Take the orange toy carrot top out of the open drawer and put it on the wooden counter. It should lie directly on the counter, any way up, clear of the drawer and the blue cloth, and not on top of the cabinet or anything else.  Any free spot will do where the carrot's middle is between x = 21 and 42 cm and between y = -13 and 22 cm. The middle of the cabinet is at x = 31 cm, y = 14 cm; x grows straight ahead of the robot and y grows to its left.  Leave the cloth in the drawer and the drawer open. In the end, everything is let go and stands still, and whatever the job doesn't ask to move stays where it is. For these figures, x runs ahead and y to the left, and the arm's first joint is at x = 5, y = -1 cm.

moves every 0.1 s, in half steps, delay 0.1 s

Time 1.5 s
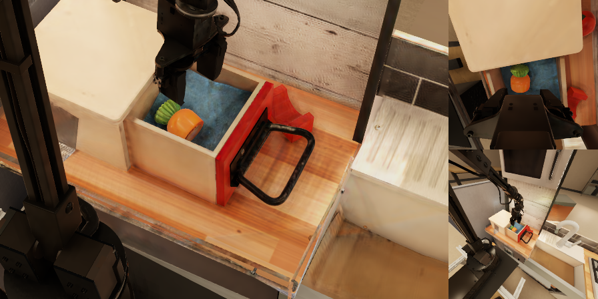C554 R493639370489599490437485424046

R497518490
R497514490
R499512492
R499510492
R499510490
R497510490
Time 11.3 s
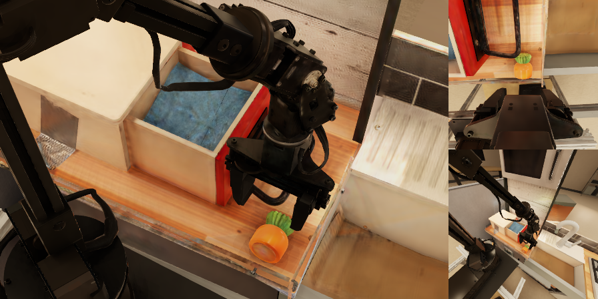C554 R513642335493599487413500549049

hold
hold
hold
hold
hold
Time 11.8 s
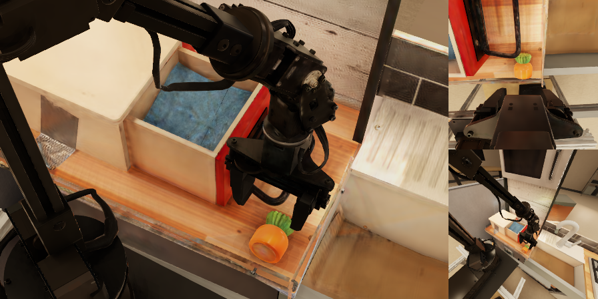C554 R513642335493599487413500549049

done
